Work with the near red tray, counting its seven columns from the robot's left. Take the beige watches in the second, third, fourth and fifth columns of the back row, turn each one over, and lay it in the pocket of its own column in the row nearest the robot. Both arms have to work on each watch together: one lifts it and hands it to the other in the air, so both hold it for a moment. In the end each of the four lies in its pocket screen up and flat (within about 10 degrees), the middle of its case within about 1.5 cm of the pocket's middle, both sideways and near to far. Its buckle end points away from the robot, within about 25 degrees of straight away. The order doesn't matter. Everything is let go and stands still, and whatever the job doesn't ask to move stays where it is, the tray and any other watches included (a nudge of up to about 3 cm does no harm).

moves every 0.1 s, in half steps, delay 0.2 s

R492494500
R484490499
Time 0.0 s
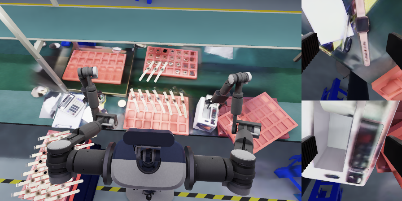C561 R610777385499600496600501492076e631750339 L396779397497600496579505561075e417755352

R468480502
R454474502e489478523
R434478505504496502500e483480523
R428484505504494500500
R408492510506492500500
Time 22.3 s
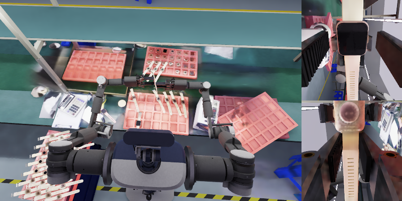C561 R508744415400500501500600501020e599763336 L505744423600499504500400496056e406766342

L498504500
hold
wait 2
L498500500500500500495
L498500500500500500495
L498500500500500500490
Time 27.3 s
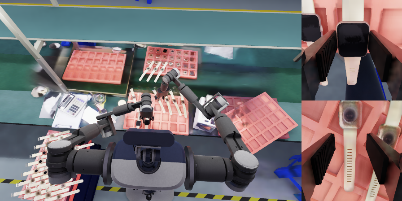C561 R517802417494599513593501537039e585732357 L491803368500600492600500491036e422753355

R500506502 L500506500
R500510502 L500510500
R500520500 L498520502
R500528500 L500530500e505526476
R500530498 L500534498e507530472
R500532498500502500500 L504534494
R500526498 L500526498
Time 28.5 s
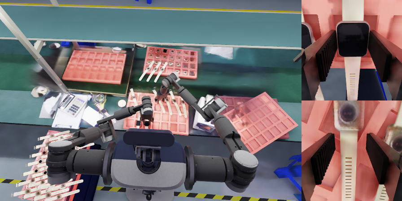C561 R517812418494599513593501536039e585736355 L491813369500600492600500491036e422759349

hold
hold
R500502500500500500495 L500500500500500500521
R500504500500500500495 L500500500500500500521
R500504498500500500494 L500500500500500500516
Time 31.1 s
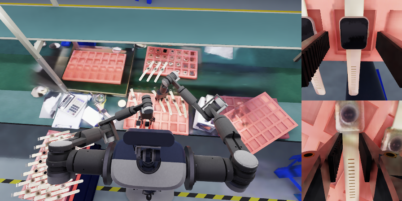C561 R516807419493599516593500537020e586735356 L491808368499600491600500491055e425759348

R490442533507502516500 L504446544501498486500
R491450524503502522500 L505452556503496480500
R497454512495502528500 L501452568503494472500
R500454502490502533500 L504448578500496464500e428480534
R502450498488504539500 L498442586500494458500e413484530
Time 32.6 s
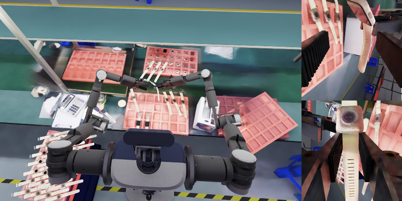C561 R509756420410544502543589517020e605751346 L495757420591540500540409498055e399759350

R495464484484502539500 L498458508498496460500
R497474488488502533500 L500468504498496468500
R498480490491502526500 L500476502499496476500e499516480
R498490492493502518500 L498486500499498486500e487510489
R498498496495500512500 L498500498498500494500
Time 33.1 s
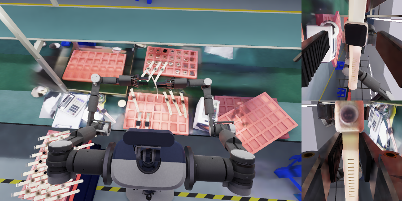C561 R508745416400508500508600504020e600761338 L495745423600504504504400499056e403765344

R498500498498500506500 L500500500
R500500500
hold
hold
hold
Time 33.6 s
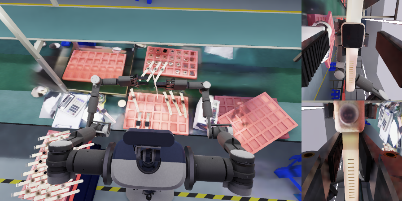C561 R508744415400500500500600501020e597764336 L495744423600499504499400500055e402766342

L506498498502500500500
L512498495504500500500
L526500493506500502500
L536498492506500502500
L540496492e498502500
L540498494e494500502
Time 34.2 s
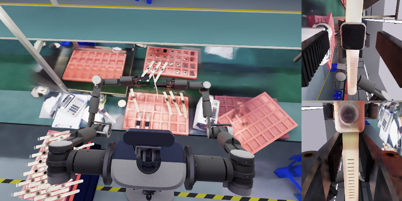C561 R508744415400500501500600501020e597764336 L498744423600500504500400497056e403767342

L528506495
L518502499
L510500500
Le490500502
Le488500501
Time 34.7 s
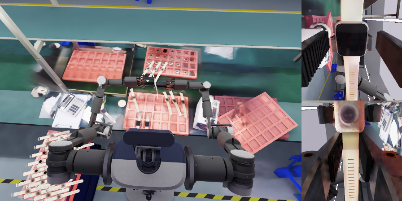C561 R508744415400500501500600501020e597764336 L506744422600500504500400496056e404767342

hold
hold
hold
L500500500502500500495
L498502500502500500495
L498502500500500500490
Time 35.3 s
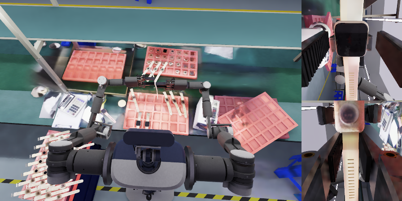C561 R508744415400500501500600501020e597764336 L506744422600499504500400496056e404767343

L500502500500500500490e488500501
L500500500500500500490e488500501
L498502500500500502490
L500500500500500500490
L500500500500500498490
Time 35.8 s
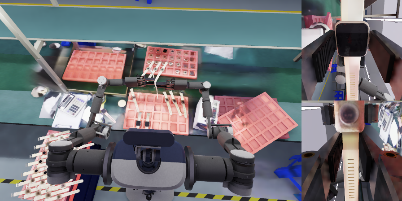C561 R508744415400500501500600501020e597764336 L506744422600499504500400495038e402766343

L500500500500500500495
L500500500500500500495
L500500500500500500495
L500500500500500500505
hold
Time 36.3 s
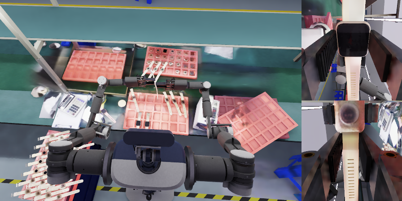C561 R508744415400500500500600501020e597764336 L506744422600499504500400495036e402766343

R500500500500500500520
R500500500500500500520
R500500500500500500515
hold
hold
hold
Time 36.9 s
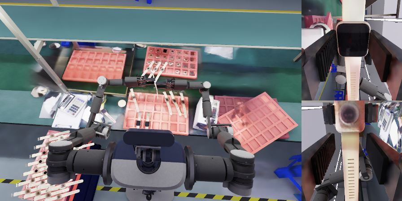C561 R508744415400500500500600501039e598764336 L506744422600499504500400495036e402766343

hold
R506500500
R514500499
R526506499500500494500 L502506500500500510500
R536512500501500488500 L502512500499502518500e473484519
R538526502505498476500 L503524488499504530500e463476528
R534536502506498464500 L503536476500504542500
R532548500510498451500 L504546458501506554500
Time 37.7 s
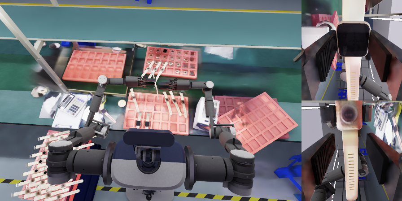C561 R512746414400504501504600501039e601763336 L507746422600506503506400496036e400765345

R528558499513498441500 L503554444501506562500
R530564501515496435500 L507560430501508566500
R532568500515496429500 L506568418501510570500
R534572502516496427500 L508572412501510572500e560442549
R534576502516494427500 L508574408500510572500e588442542
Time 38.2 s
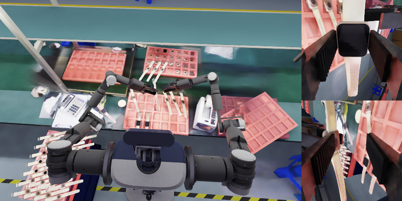C561 R521763414417555501555583510039e612752344 L507763407579561498561421498036e396753356

R530574501515494429500e466452538 L513572401499510566500
R526572499515494433500e450460532 L513572403501508562500
R518570497511496441500 L514568409499508554500
R516568497509496447500 L512568415498508546500
R510562498506496462500 L509560429500506532500e581514468
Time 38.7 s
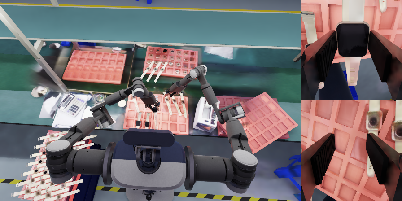C561 R531785415468594509594530520039e608740353 L507784382527596492596472494036e416741364

R506558498505496470500 L507556440499504524500e566530459
R502548496503498484500 L510548453498502510500
R498538496502498494500 L507540470
R502528498 L499528486
R500518498 L498518496e511524477
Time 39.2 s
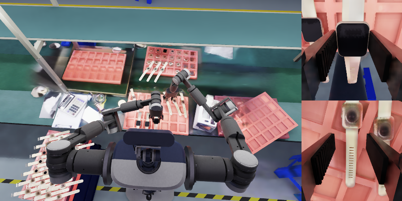C561 R534798414496599514597501523039e599738355 L509798368504600492599495490036e433743358

R500508500 L500508500e513518481
L506502494
hold
hold
hold
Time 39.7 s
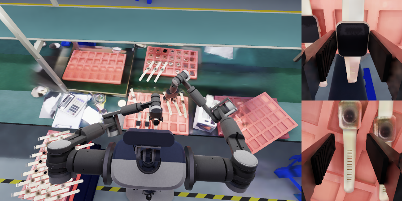C561 R534802415497599514598500522039e599739354 L509802367504600492599495491036e433747355

R500506498 L500506500
R500512498 L500510500
R500520498 L500520500
R502528500 L500528500e507522480
R502532498 L498532498e509526476
R500530496 L502532494
R500526498 L500526496
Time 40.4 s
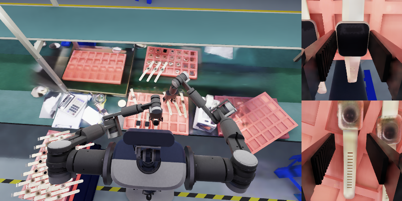C561 R534806415496599514597500522039e599741353 L509806368504600493599495491036e433750353

R500520498 L498520498
R500512498 L498512500e509512486
R500504500 L498506500e511510483
R500502500 L504502496
hold
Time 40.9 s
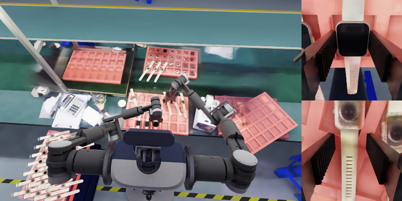C561 R534812414497599514597500522039e599743352 L509812367504600492599495491036e433754350

hold
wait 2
R500500500500502500495 L500500500500500502521
R500502500500502500495 L500500500500500502521
R500502500500500500494 L500500500500500500516
R502502500500500500494
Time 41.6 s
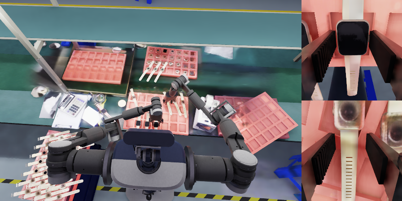C561 R534812414497599514598500522036e599743352 L509812367504600491599496491047e434754349

R500502500500500500495
R500502500500500500494
R500502500500500500494 Le506506492
R500502500500500500495 Le506506492
R498500500500502500494 L502500496
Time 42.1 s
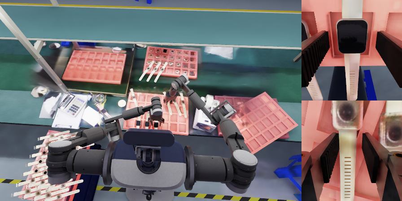C561 R535812415497599514598500522027e599743351 L509812367503600492599496491055e435754349

R500506494498500500494
R500502496500500500494
R500502498500502500494
R500502500500500500495
R500502500500500500495
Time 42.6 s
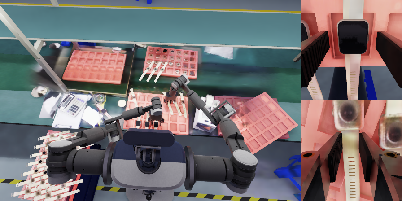C561 R535812415497599515597500522020e599743351 L509812367503600492599496491055e435755348

R500490500500500500507 L500490500
R498478504 L500480500
R497458518506500502500 L500464504
R493442530512502503500 L500452506
R492432538514502505500 L501444518500500496500
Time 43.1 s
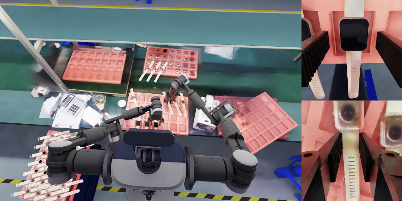C561 R534810415497599515597500523020e599742352 L508810367503600491599496491055e435754348

R490430541512500507500 L499440528
R490440533509500516500 L494446546501498488500
R487450527505500522500 L493452560503496480500
R489456515497502528500 L487454571501494472500
R486454503492502534500 L486450579500496464500e416494534
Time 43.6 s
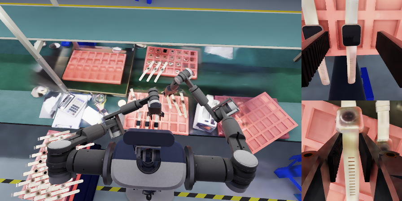C561 R531793423487596524597507523020e602738354 L508795373510599491599489491055e433748354

R484448499490500539500 L480446587502494458500e397498531
R482444497490500543500 L471442600502492456500
R478440493488502549500e519534477 L473438597500490450500
R476438491487502553500e511540473 L475434595501490444500
R473436489485500557500 L472434589501490442500e423530480
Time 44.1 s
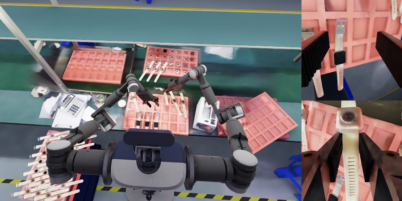C561 R524778423453587516587543522020e609741352 L506780395548588493587452494055e413750358

R473436487485500557500 L472436583499490442500e439528477
R473440487485500555500 L470438576499490444500
R471440485485500555500 L473438565497490444500
R471446487484500551500 L476446549497492448500
R473450487484500549500 L478450539500492450500
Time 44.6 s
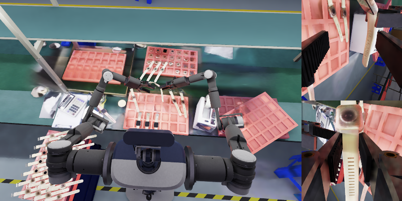C561 R517760419415553506553583515020e609752345 L501760416587549498549413497055e399757353

R475456487486500545500 L481456523498494456500
R477464487488500541500 L484462509498494462500
R479472489490500533500 L488470505499496470500
R484480491491498528500 L490476500499498476500
R490488494495498520500 L494486500499498486500
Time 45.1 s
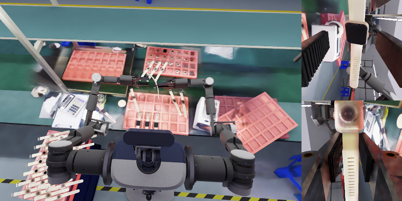C561 R510747415401514501514599505020e601761338 L496747423600509503509400499055e399764345

R492498496495500512500 L496496500498498494500
R496500498498500506500e482506493 L498498500e488502499
L500500502e486500501
hold
hold
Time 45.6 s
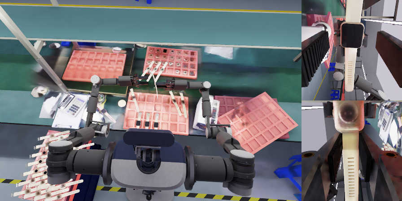C561 R508744415400500500500600501020e595764336 L495744423600499504499400500055e400766343

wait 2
L506498498504500500500
L514498495
L526496495506500500500
L536496494510500502500
L538496494506500502500
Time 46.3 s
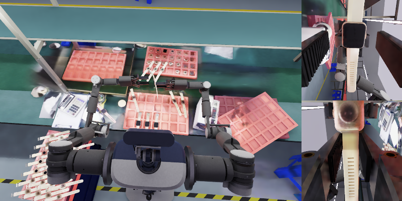C561 R508744415400500500500600501020e595764336 L496744423600500504500400498056e400766343

L538498496e502498504
L530498497e492496506
L520502497
L508502500
hold
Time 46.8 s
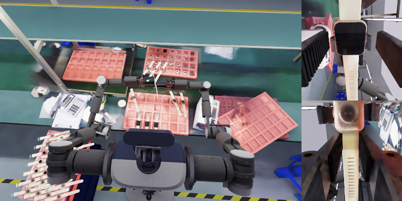C561 R508744415400500500500600501020e595764336 L505743422600500505500400493056e402766343

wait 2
L502500500502500500495
L502502500502500500495
L502500500500500500490
L502500500500500500490
L502500500500500500490e492498502
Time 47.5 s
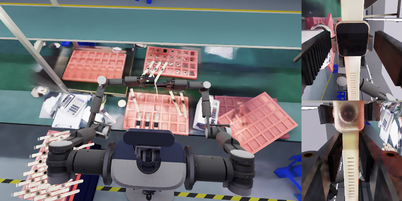C561 R508744415400500500500600501020e595764336 L506744422600500505500400493050e402766343

L500500500500500500490e490498502
L498502500500500500490
L500500500500500500490
L500500500500500500495
R500500500500500500520 L500500500500500500495
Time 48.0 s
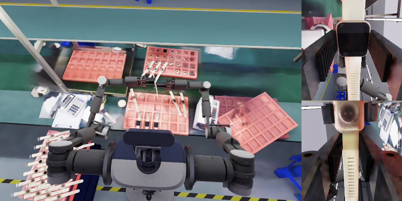C561 R508744415400500500500600502020e595764336 L506744422600500505500400493036e402766343

R500500500500500500520 L500500500500500500495
R500500500500500500515 L500500500500500500505
hold
hold
hold
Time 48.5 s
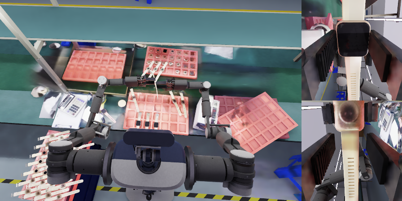C561 R508744415400500500500600502039e595764336 L506744422600500505500400493036e401766343

hold
R510500502
R518500501
R542500504 L504506500500502508500
R564500507 L506512500499502516500
R573500512 L511522487499502526500e471480523
R577500516 L519532473500504536500e469474528
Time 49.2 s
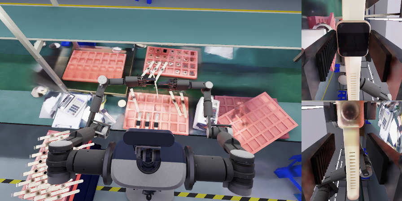C561 R514744415400500500500600501039e598763336 L507745422600504504504400494036e400765345

R575500518 L522548455498506548500
R571500519 L527552441499508554500
R567500519 L530560424501510558500
R563498517 L534566414501510562500
R549498514 L535568406501510564500
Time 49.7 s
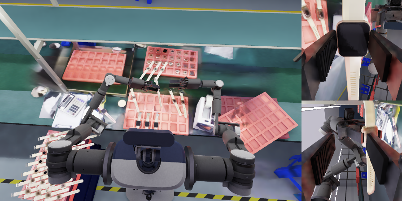C561 R532745418400500500500600501039e607759339 L512758411590544499544410497036e397757353

R539498512 L539568400499510564500
R524498507 L539570400499510558500
R512498503 L539572400501510554500
L533568404500508548500
L530564412498506540500
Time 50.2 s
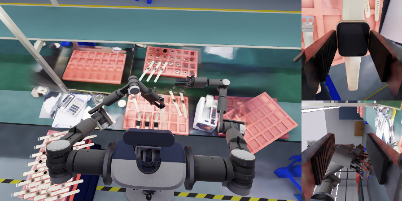C561 R542745421400500500500600500039e613755342 L520779386549587492586450494036e414744362

L524558427497506528500e585506468
L521554437499504520500e566522461
L514546453498502510500
L509538470
L501526488
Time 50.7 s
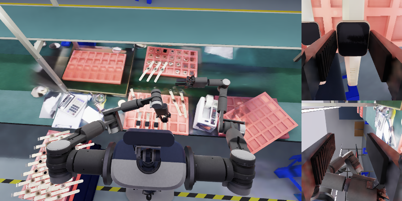C561 R543745421400500500500600501039e613755342 L525795368521597490597478491036e434742358

L498518494e507522480
L498508500e507518484
L504502494
hold
hold
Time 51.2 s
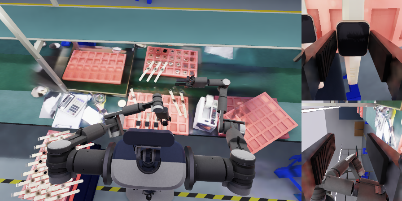C561 R543745421400500500500600501039e613755342 L526801365521597490597478491036e436747354

hold
L500504500
L500510500
L500522498
L500532498
L498536498e505528476
L498534498e507530472
L504528492
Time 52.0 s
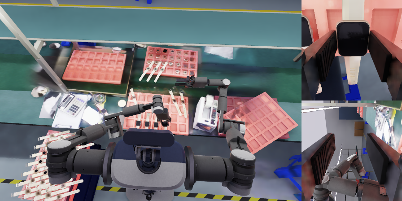C561 R543745421400500500500600501039e613755342 L526805365521597490597478491036e436749353

L502520496
L500512498
L498506500
hold
Le506506490
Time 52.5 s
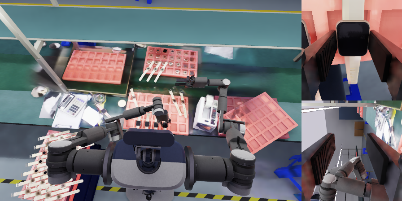C561 R543745421400500500500600501039e613755342 L526810365521597490597478491036e436753349

Le506506490
L502500496
hold
hold
hold
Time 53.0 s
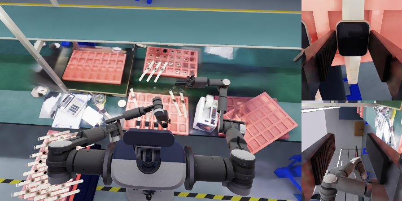C561 R543745421400500500500600501039e613755342 L526811365521597490597478491036e436754348

L500500500500500500521
L500500500500500500521
L500500500500500500516
hold
hold
hold
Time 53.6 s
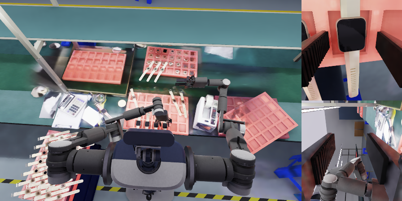C561 R543745421400500500500600501039e613755342 L526811365521597490597478491055e436754348

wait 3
L500486500
L500472500
L494452510
L487436523
L474428543
